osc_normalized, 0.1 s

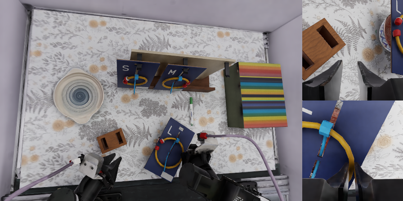R 190 -25 101, 48 1 -88, -10 -99 -6, 7. L 195 228 130, 72 -54 -44, -34 -83 45, 21. Camera 315 218 702, 12 -19 -97, -1 -98 19

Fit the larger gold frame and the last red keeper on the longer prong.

[0.000, 0.000, -0.024, 0.000, 0.000, 0.000, 1.00, 0.000, 0.000, 0.000, 0.000, 0.000, 0.000, 0.53]
